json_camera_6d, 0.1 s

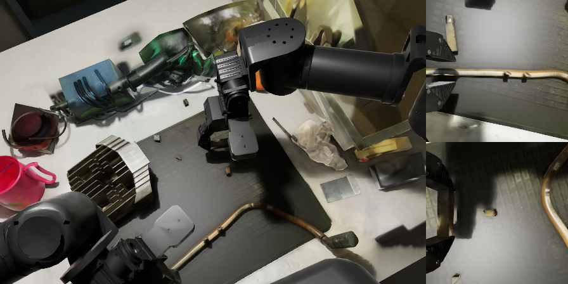R 25 2 798, 0 43 90, -98 18 -8, 66. L -94 254 647, 10 34 94, 65 68 -32, 31. Camera 775, 0 -43 -90
{"right": {"position": [0.025, 0.002, 0.798], "rotation": [0.195, 0.887, -0.419, -0.981, 0.176, -0.084], "gripper": 0.066}, "left": {"position": [-0.094, 0.254, 0.647], "rotation": [0.749, -0.645, 0.150, 0.655, 0.685, -0.320], "gripper": 0.031}}

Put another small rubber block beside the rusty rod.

{"right": {"position": [0.082, 0.032, 0.783], "rotation": [0.518, 0.773, -0.366, -0.856, 0.468, -0.221], "gripper": 0.026}, "left": {"position": [-0.094, 0.254, 0.647], "rotation": [0.750, -0.644, 0.150, 0.653, 0.686, -0.320], "gripper": 0.030}}
